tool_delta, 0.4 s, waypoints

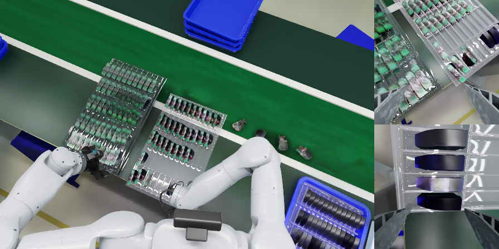R 14 1205 97, 6 99 14, 38 -15 91, 73. L -328 1053 219, 35 91 23, 55 0 -84, 82. Camera 1258, 1 94 35, 100 -1 0

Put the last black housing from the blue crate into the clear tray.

R497532421499501500499 L500500500500500500501
